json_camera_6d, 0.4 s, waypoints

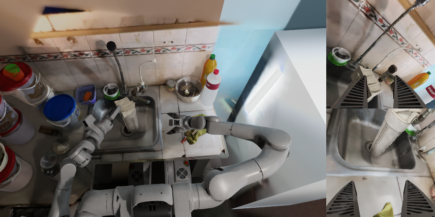R 35 98 1280, -51 8 86, 3 -99 11, 116. L -275 4 1136, 31 -63 71, 75 -30 -60, 63. Camera 1230, -2 -52 -85
{"right": {"position": [0.035, 0.098, 1.280], "rotation": [-0.859, -0.077, -0.506, 0.026, -0.994, 0.105], "gripper": 0.116}, "left": {"position": [-0.275, 0.004, 1.136], "rotation": [-0.588, -0.714, -0.379, 0.746, -0.298, -0.595], "gripper": 0.063}}

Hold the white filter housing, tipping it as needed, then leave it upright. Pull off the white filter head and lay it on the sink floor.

{"right": {"position": [-0.055, 0.096, 1.290], "rotation": [-0.613, -0.406, -0.677, 0.397, -0.900, 0.180], "gripper": 0.117}, "left": {"position": [-0.240, -0.040, 1.154], "rotation": [-0.146, -0.847, -0.511, 0.873, 0.133, -0.469], "gripper": 0.063}}
